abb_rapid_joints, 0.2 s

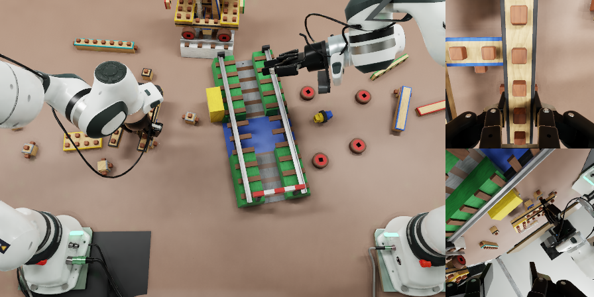R joints 9 13 17 -129 95 125 76, 466 -101 220, 0 93 -37, -81 21 54, 50. L joints -31 2 -8 -155 0 156 -29, 317 275 63, -2 0 -100, -17 -98 1, 32. Camera -93 19 1035, 35 1 -94, 0 -100 -1
T_ROB_R: MoveAbsJ [8.7,13.1,17.0,-129.0,94.7,124.9,76.1], vmax, fine, tool0;
T_ROB_R: g_MoveTo 49.7;
T_ROB_L: MoveAbsJ [-30.9,1.8,-7.8,-154.8,0.0,155.5,-28.7], vmax, fine, tool0;
T_ROB_L: g_MoveTo 32.0;

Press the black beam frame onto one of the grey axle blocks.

T_ROB_R: g_MoveTo 49.8;
T_ROB_L: MoveAbsJ [-30.5,1.3,-7.9,-154.9,-0.1,155.4,-27.9], vmax, fine, tool0;
T_ROB_L: g_MoveTo 0.5;
